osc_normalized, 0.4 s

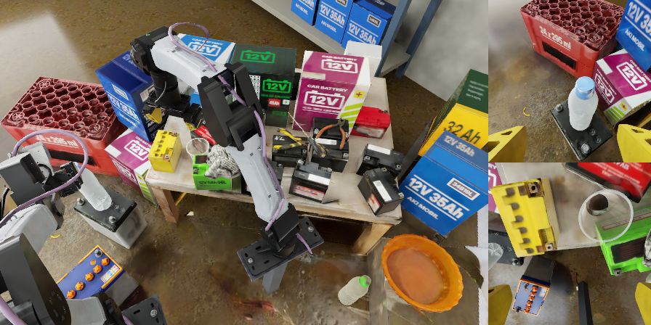R 399 -102 211, 0 2 -100, -69 -72 -2, 88. L 383 223 200, 83 0 -56, 1 -100 0, 64. Camera -204 2 850, 51 -27 -82, -47 -88 0

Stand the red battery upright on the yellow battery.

[-0.182, -0.327, 0.005, 0.012, -0.033, -0.249, -0.89, 0.007, -0.006, -0.006, 0.000, 0.001, -0.005, -0.37]
